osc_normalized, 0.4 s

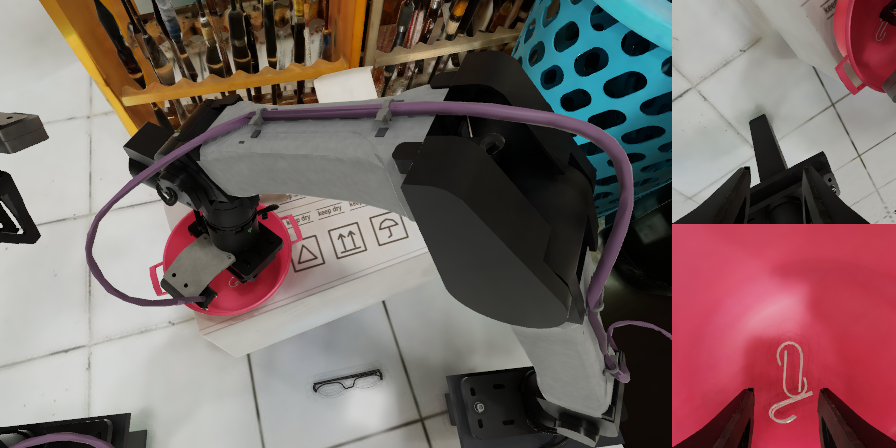R 210 62 27, -12 6 -99, 69 72 -4, 33. L 215 267 174, -11 -23 -97, -38 -89 26, 27. Camera 25 -19 539, 42 -10 -90, -11 -99 6

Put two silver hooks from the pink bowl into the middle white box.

[0.000, -0.001, 0.001, -0.005, -0.008, -0.003, 0.27, 0.000, 0.000, 0.000, 0.000, 0.000, 0.000, 0.37]
